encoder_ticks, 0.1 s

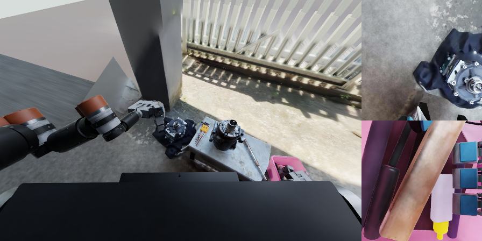R joints 103 -89 73 18 -76 -80 -41, 304 -721 50, -12 7 -99, 39 92 2, 35, tips -99 -64 137, -99 -111 135, -73 -127 132, -47 -143 129. L joints -144 -84 -26 100 3 -78 118, 520 116 399, -32 -3 -95, 90 31 -31, 110, tips -103 46 145, -138 176 141, -109 192 140, -76 202 139. Torso joints 10. Base. Camera 129 -2 946, 61 -1 -79, -1 -100 0
3221,1036,2878,2253,1184,1135,1579,35,-99,-64,137,-99,-111,135,-73,-127,132,-47,-143,129,411,1089,1754,3184,2078,1157,3388,110,-103,46,145,-138,176,141,-109,192,140,-76,202,139,10,0,0,2048

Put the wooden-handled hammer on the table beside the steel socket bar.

3225,1035,2877,2245,1183,1137,1583,30,-99,-65,137,-98,-109,134,-72,-125,131,-46,-141,127,411,1089,1754,3184,2078,1157,3388,112,-102,46,144,-138,176,141,-109,192,140,-76,202,139,10,0,0,2048
